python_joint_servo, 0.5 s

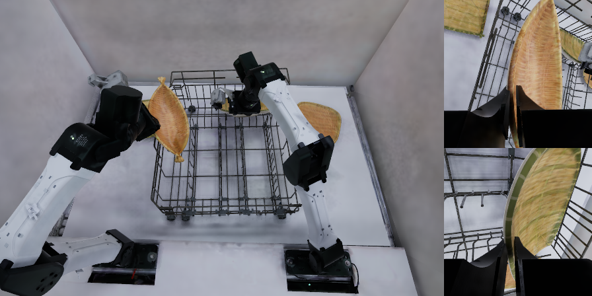R joints 27 136 146 -79 -7 -70, 465 -79 178, 25 27 -93, 95 11 28, 7. L joints -30 70 84 -53 -26 -46, 307 193 331, 83 3 -56, 29 -88 38, 7. Camera -89 -16 873, 50 3 -86, 3 -100 -1
right.servo_j([0.472, 2.371, 2.542, -1.384, -0.129, -1.229])
right.gripper.move(0.007)
left.servo_j([-0.517, 1.220, 1.474, -0.919, -0.452, -0.798])
left.gripper.move(0.007)

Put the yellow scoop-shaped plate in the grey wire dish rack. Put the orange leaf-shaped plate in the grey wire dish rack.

right.servo_j([0.474, 2.366, 2.528, -1.370, -0.126, -1.229])
right.gripper.move(0.000)
left.gripper.move(0.000)
